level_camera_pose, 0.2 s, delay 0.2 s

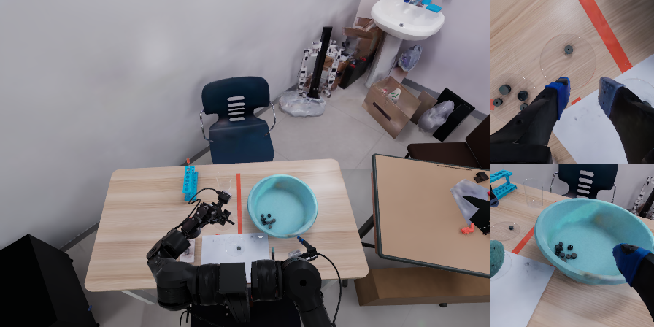R 129 1013 325, -32 18 93, 93 -12 34, 94. L -115 1120 486, 23 91 35, 84 0 -54, 24. Camera 1238, -2 83 56, 100 2 0
R532753331468518593593488534094 L471780372523591535584500446024

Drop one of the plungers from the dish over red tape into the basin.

L444791370514594532591500459023
